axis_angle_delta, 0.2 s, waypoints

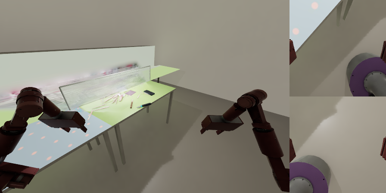R 478 -411 169, 30 1 -95, -4 -100 -2, 92. L 450 393 223, 30 -3 -95, -4 -100 2, 92. Base. Camera 52 2 671, 87 0 -50, 0 -100 0

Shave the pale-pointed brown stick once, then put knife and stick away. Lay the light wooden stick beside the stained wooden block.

right rotation: -0.23 -0.46 -0.86 0.1
left position: 0.0 0.0 0.0; rotation: 0.66 -0.65 0.37 0.1
base: 0.9 -0.5 0.6
